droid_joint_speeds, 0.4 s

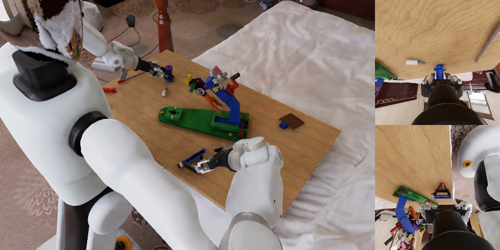R joints 42 -3 -93 117 -134 6 52, 321 -195 202, 11 74 -66, -99 15 0, 100. L joints -48 -40 130 -85 72 22 -9, 647 304 135, 76 -40 -51, 46 89 0, 43. Camera -198 -616 1003, 52 49 -70, 69 -72 0

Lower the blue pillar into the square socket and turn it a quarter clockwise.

[0.00, 0.00, 0.00, 0.00, 0.00, 0.00, 0.00, 0.00, 0.00, 0.00, 0.00, 0.00, 0.00, 0.00, 0.00, 1.00]
